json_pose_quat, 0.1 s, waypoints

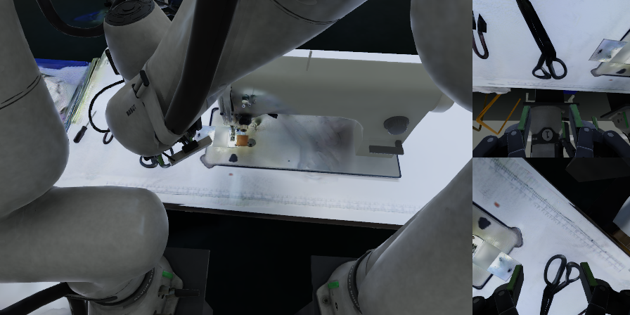R 260 175 121, -1 1 -100, -65 76 1, 73. L 420 272 148, -60 -9 -80, 16 -99 0, 52. Camera -105 0 723, 51 6 -86, 6 -100 -3
{"right": {"position": [0.260, 0.175, 0.121], "rotation": [0.004, 0.343, -0.939, -0.006], "gripper": 0.073}, "left": {"position": [0.420, 0.272, 0.148], "rotation": [0.025, 0.945, 0.075, -0.317], "gripper": 0.052}}

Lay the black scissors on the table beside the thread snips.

{"done": true}
